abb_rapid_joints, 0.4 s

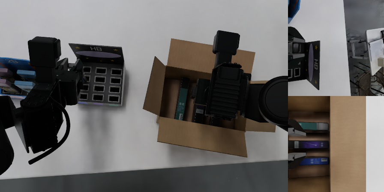R joints -71 -37 89 -86 -143 23 -68, 492 -131 115, 19 -4 -98, -18 -98 0, 35. L joints -50 52 -62 -107 95 30 53, 549 192 181, 71 -5 -70, -8 -100 -1, 22. Camera 326 28 803, 24 -1 -97, 0 -100 0
T_ROB_R: MoveAbsJ [-71.4,-36.7,89.2,-86.2,-143.1,23.4,-68.0], vmax, fine, tool0;
T_ROB_R: g_MoveTo 34.8;
T_ROB_L: MoveAbsJ [-49.5,52.1,-61.8,-107.2,95.5,29.6,53.0], vmax, fine, tool0;
T_ROB_L: g_MoveTo 22.5;

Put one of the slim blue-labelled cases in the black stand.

T_ROB_R: MoveAbsJ [-70.8,-35.9,89.7,-84.6,-142.2,23.6,-66.7], vmax, fine, tool0;
T_ROB_R: g_MoveTo 34.3;
T_ROB_L: MoveAbsJ [-50.8,50.3,-62.1,-104.1,94.9,30.4,51.9], vmax, fine, tool0;
T_ROB_L: g_MoveTo 10.5;
